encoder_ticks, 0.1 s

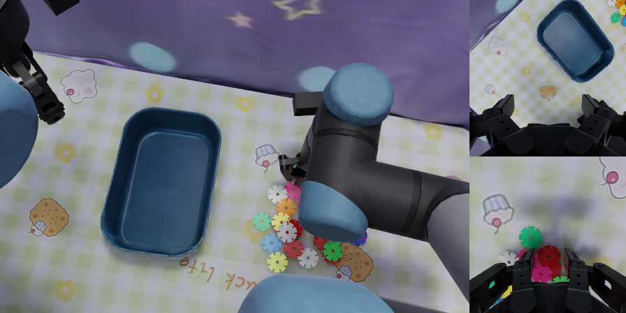R joints -187 -86 141 -145 -88 -19, 364 -130 29, -1 3 -100, 21 -98 -3, 37. L joints -204 -117 116 -89 -90 19, 326 230 312, -1 1 -100, -68 -73 0, 85. Camera 79 -35 802, 37 5 -93, 13 -99 0
-76,1071,3657,397,1045,1832,37,-279,718,3370,1041,1028,2259,85

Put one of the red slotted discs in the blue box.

-76,1076,3659,390,1045,1833,37,-279,718,3370,1041,1028,2259,85
